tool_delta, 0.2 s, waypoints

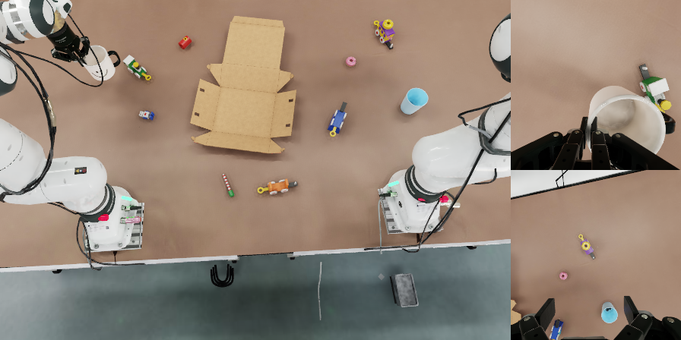R 542 656 874, 3 100 7, 99 -2 -13, 88. L -629 967 719, 2 100 -4, 89 0 45, 8. Camera 1139, -1 95 31, 100 1 0

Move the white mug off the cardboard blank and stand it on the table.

R500500500500500500501 L550477502499506499492
